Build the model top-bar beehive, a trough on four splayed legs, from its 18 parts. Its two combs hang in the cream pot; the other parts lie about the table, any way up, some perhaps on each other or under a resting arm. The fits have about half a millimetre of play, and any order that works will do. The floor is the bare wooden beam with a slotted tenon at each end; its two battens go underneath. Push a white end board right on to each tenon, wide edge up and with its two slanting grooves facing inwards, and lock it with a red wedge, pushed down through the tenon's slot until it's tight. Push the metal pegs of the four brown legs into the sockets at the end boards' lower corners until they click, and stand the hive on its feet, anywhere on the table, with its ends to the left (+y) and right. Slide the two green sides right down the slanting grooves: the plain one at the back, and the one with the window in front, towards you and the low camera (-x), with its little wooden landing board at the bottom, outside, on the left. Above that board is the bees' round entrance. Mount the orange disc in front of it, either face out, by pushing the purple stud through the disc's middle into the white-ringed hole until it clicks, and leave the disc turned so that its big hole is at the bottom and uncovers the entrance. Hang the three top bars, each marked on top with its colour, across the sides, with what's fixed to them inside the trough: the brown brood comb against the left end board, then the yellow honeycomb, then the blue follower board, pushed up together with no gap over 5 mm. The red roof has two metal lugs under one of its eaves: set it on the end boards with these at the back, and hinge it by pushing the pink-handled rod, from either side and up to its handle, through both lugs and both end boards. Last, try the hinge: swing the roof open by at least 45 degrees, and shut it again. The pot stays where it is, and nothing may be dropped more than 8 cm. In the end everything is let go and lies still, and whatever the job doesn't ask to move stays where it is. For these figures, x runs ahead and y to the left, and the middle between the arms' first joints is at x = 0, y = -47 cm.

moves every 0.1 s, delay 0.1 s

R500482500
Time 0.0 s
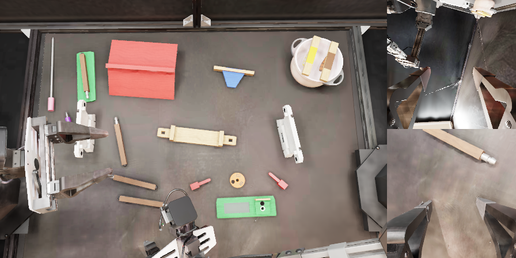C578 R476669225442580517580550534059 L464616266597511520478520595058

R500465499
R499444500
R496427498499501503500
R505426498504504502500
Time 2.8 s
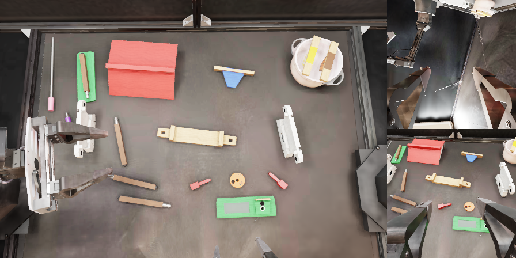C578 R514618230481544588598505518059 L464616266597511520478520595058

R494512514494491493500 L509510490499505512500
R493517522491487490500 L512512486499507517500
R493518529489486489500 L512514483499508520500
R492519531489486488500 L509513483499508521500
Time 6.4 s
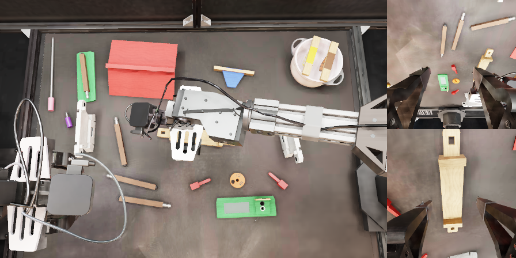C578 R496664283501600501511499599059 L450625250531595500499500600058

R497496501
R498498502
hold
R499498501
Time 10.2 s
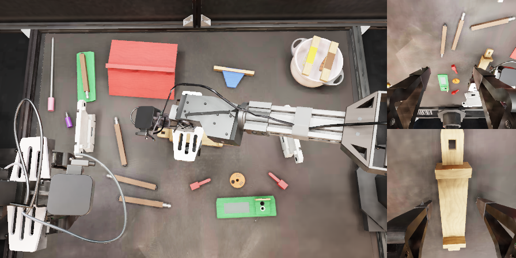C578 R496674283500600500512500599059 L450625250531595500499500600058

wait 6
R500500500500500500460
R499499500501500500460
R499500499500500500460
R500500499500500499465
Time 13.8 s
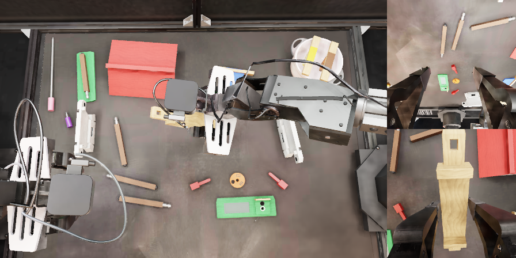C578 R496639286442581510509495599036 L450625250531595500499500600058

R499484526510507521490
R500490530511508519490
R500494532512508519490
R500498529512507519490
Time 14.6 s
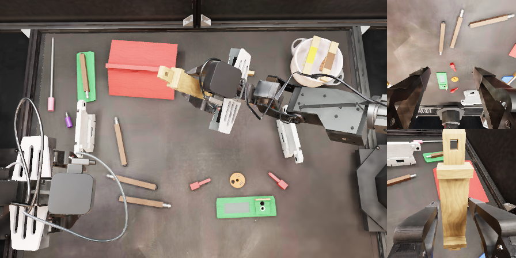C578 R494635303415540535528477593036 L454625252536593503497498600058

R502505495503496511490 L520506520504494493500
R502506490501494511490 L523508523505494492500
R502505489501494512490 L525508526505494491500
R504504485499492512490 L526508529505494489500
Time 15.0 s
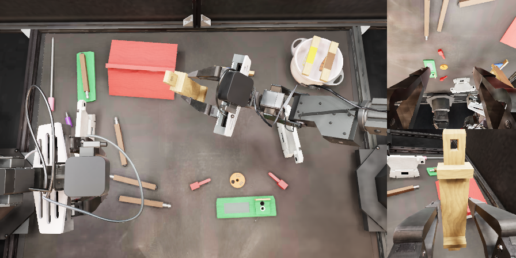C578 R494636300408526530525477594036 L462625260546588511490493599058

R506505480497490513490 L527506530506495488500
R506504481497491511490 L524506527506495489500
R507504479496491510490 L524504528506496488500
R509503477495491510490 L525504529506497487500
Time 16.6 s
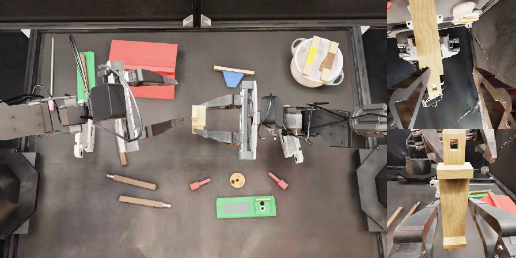C578 R499635284400500503503492600036 L493623290596523516487483598058

R502503499 L493508492495513484500
R501502500 L489516489493513485500
L486523488492512486500
L488526492494508491500
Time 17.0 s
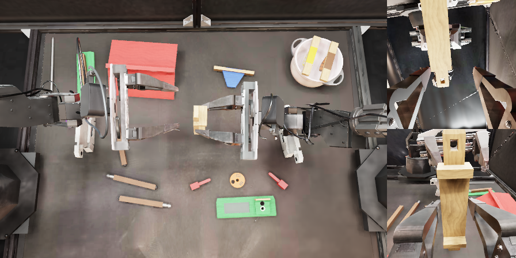C578 R499636283400500503503493600036 L490627286600505499501491600058

L491525496497504495500
L495523497
L496519498
L496514500
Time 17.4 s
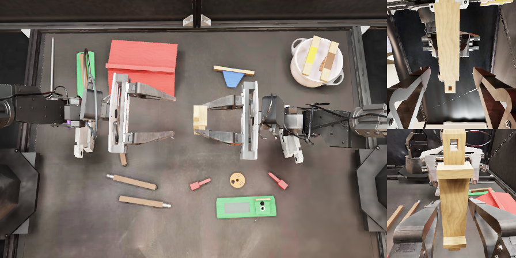C578 R499636284400500504504493600036 L489635285600500495505492600058

L496511501
L496510500
L496511501
L495511501
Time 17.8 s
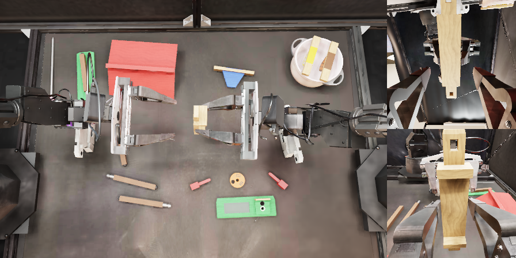C578 R499636284400500504504493600036 L489638285600500494505493600058

L496511501
L496511501
L496507501
L496504502
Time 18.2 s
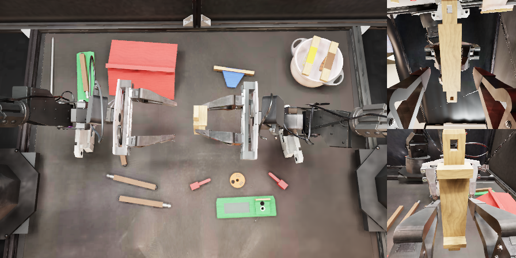C578 R499636284400500504504493600036 L489641285600500495505493600058

L496502501
L496502501
L497502501
L497502500
L497501500
L498501501
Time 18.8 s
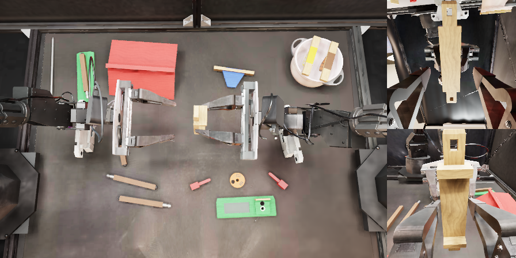C578 R499636284400500504504493600036 L488641285600500495505493600058

hold
hold
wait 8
L507499500
L514499499
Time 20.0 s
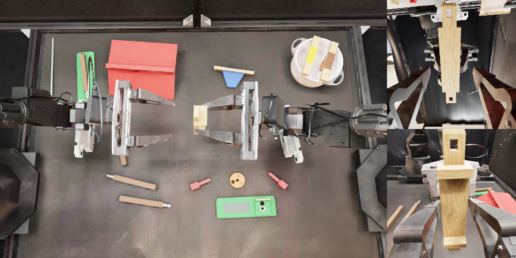C578 R499636284400500504504493600036 L488642285600501496504494600058

L520499498500501499500
L522500497
L516501497
L514502497
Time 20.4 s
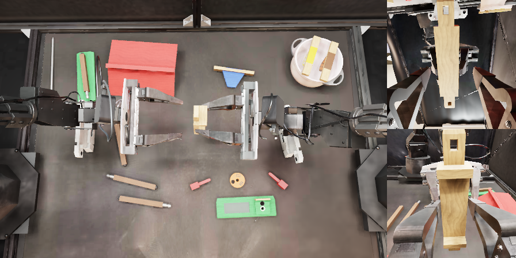C578 R499636284400500504504493600036 L493641286600500496504493600058

L514502497
L514502496
L512501496
L511501497
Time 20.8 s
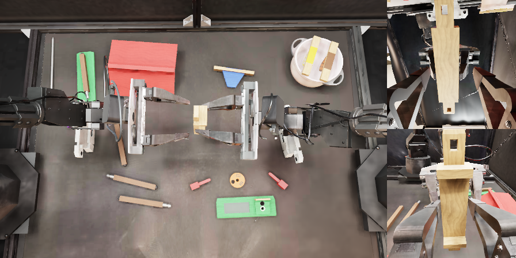C578 R499636284400500504504493600036 L496641286600500496504493600058

L512501497
L509501497
L508501497
L508500496
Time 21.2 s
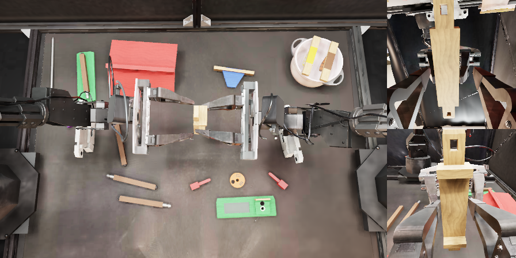C578 R499636284400500504504493600036 L498641286600500496504493600058

L507502496
L506502496
L505501497
L505501497
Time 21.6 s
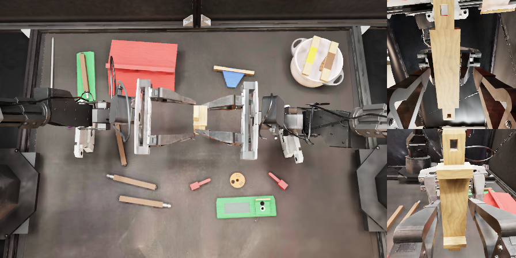C578 R499636284400500504504493600036 L499641286600500496504493600058

L505501497
L503501497
L502500499
hold
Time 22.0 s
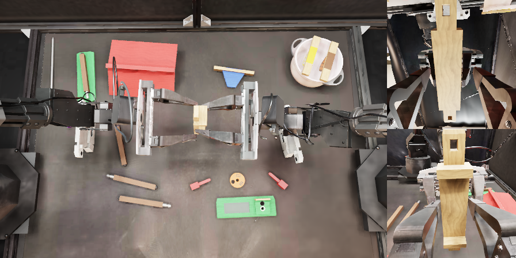C578 R499636284400500504504493600036 L500641285600500496504493600058

hold
hold
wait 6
L499500500500500500460
L499502499499500500460
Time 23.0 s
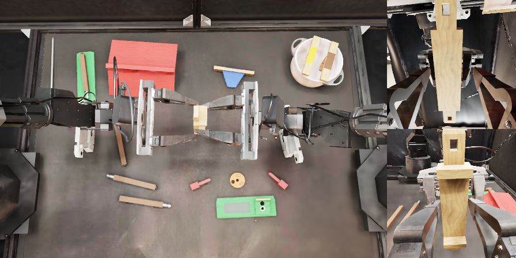C578 R499636284400500504504493600036 L500641285600500495504493600045

L499501500500500500460
L499500501500500500465
L499500501500500500465
L499500501500500500465
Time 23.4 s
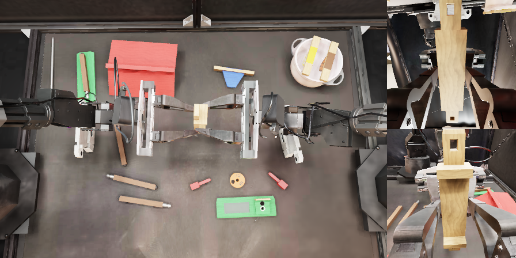C578 R499636284400500504504493600036 L500641285600500495505493600035

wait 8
R500501499500500499517
R500501499500500499517
R500499499500500500515
R500498503 L501501498
R500499503 L501501497
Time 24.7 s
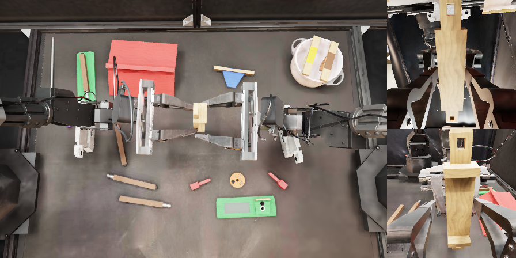C578 R499636283400501503503493600051 L500641285600500495505493600035

R500499503 L501500497
R500499503
R508500501
R514498501
R513499500
R513501500
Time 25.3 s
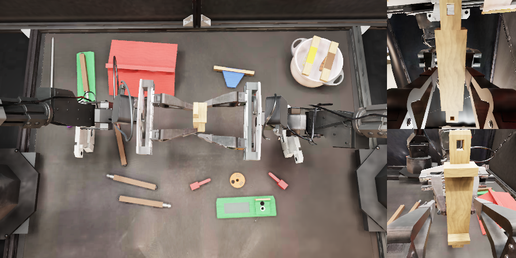C578 R501636283400500504504493600051 L500641285600500495505493600035

R513502499
R513503500
R512502500
R511502499
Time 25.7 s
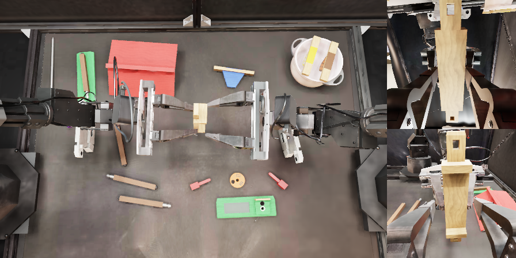C578 R505636283400500504504493600051 L500641285600500495505493600035

R512502500
R512502499
R509502500
R505502499
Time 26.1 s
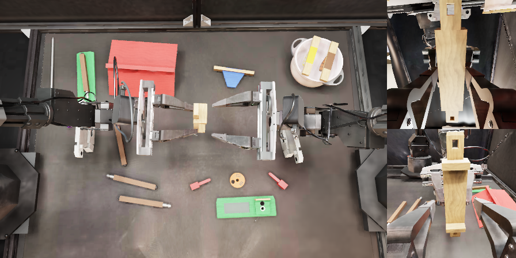C578 R508635283400499504504493600051 L500641285600500495505493600035

R503502500
R503503499
R503503499
R503503499
R502503500
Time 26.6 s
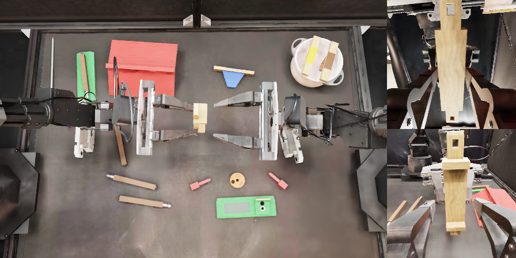C578 R508636283400500504504493600051 L500641285600500495505493600035

hold
hold
hold
R501502499
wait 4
R507502500501501497500
R514504501502502494500
R506506502503504488500
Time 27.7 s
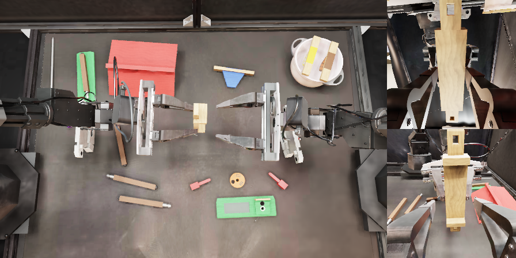C578 R511637283400503505504492600051 L500641285600500495505493600035

R495508503504505483500
R489508501503506480500
R488503501503506481500
R491500498502506481500
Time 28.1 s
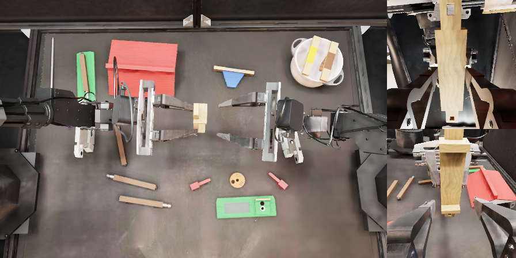C578 R510640284404526512509487599051 L500641285600500495505493600035

R495497498501506481500
R500495493500506480500
R504493489498506480500
R508490485497505482500 L502486502500499501490
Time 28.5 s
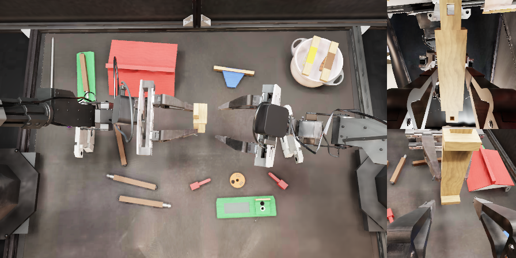C578 R511641282415549519512483598051 L500641285600500495505493600035

R511489482496504483500 L504472504501498503490
R508490485497502488500 L504467504
R512489482496502488500 L513469513504495505490
R517487478495502486500 L521474523506491509490
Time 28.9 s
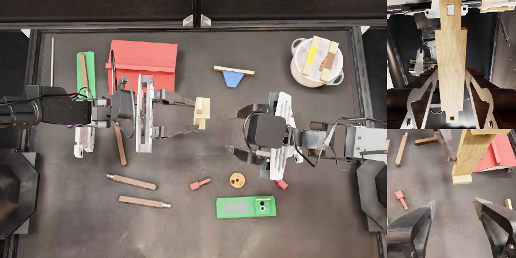C578 R517639277427565520513484598051 L501636287600506498502493600035

R513487481496501489500 L519478521506492508490
R515486478495500489500 L518486521505492508490
R520487476494499487500 L518494524504490509490
R518487476495499489500 L516496523504491509490
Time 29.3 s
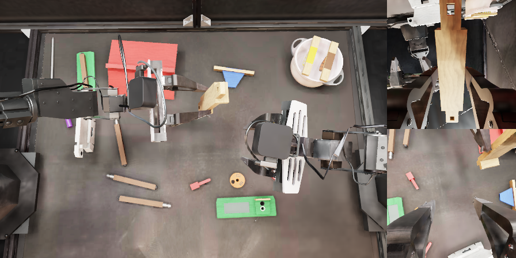C578 R525636270439578517512488599051 L507634295598519510492487599035

R520485476495498489500 L515501520504492510490
R523485474495497488500 L515507519503492511490
R524484474495497488500 L515509518503492511490
R525485474495497488500 L514513518502492513490
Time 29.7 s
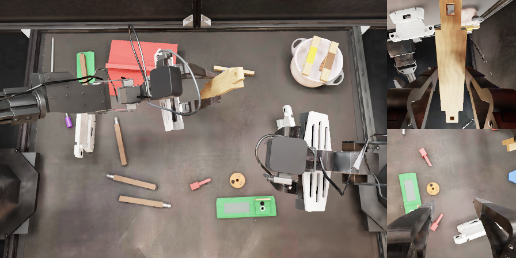C578 R534632262452587511508492599051 L512637303592532521485482597035

R527484474494496489500 L514516516501492515490
R520486480495497492500 L510513513501493512490
R517487483496497493500 L509512511501494513490
R517488483497496492500 L509516510499493516490
